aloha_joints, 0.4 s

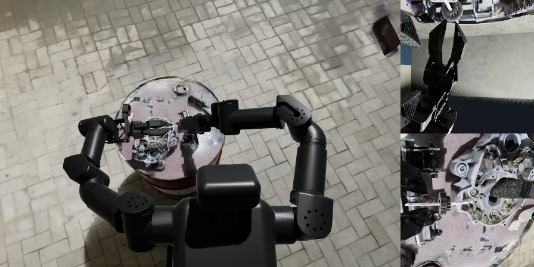R joints -91 -15 115 -94 -58 32 4, 462 118 89, 25 50 -83, 94 9 34, 23. L joints -45 50 -51 -57 82 71 -74, 419 195 186, 8 -100 -1, 0 -1 100, 65. Camera -19 53 1298, 34 0 -94, -1 -100 -1
[-0.791, 0.879, -0.898, -0.992, 1.440, 1.243, -1.295, 0.69, -1.591, -0.264, 2.005, -1.647, -1.012, 0.566, 0.062, 0.24]

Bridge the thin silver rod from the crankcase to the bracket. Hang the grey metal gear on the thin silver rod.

[-0.791, 0.879, -0.898, -0.992, 1.440, 1.243, -1.295, 0.70, -1.669, -0.431, 1.971, -1.860, -1.013, 0.631, 0.067, 0.53]
